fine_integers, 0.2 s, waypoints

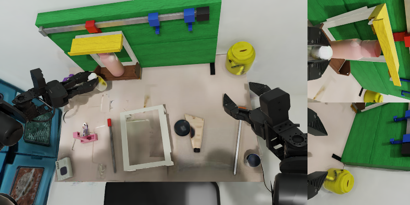R 398 -325 181, 75 35 -56, 42 -91 0, 76. L 488 187 152, 61 -61 -51, -71 -70 0, 26. Camera 150 -205 829, 32 21 -93, 3 -98 -21
39750,-32466,18100,-25486,-5554,-13574,7609,48773,18728,15173,22497,-9343,12879,2642

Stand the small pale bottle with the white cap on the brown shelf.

39749,-32471,18109,-25486,-5560,-13577,7684,48886,18705,15443,22443,-9332,12943,0
